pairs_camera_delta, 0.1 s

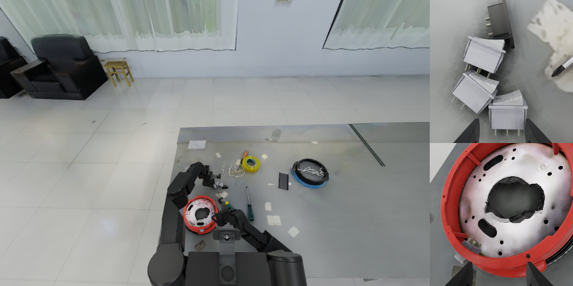R 4 426 1006, -65 28 71, 70 -13 70, 41. L -15 304 1269, 43 66 62, -11 72 -68, 35. Camera 1158, -2 -69 -72

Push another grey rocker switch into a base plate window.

R: position x=+44 y=-51 z=+18 rotation rx=-5.3 ry=-8.9 rz=-2.1 grip=+1 | L: position x=+3 y=+11 z=+5 rotation rx=-0.5 ry=+0.0 rz=+0.4 grip=+1
